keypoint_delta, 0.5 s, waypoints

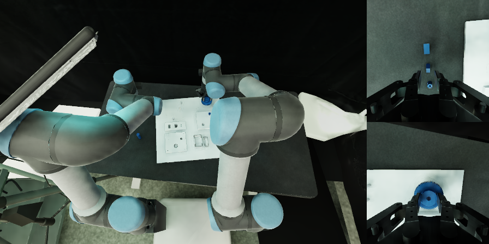R 117 936 634, 0 100 -1, 100 0 9, 31. L -268 939 552, 0 100 -1, 100 0 0, 26. Camera 1001, -2 89 46, 100 2 0

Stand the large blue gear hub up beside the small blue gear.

R500485501531500504469500498 L501486501505500502496501502
